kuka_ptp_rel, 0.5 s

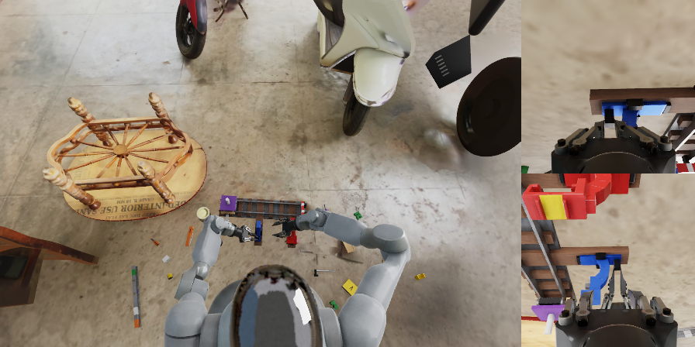R joints 5 53 -83 74 -132 -4 28, 440 -35 159, 4 67 -74, -100 6 0, 50. L joints 38 -78 -13 -42 -150 20 -68, 426 53 51, -5 -71 -71, 100 -7 0, 14. Camera 46 17 1541, 47 1 -88, 0 -100 -1

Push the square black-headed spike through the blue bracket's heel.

R: GRIP(50.3)
L: PTP_REL {A1 -0.17, A2 0.06, A3 -0.07, A4 0.23, A5 -0.26, A6 0.50, A7 -0.14}
L: GRIP(28.7)
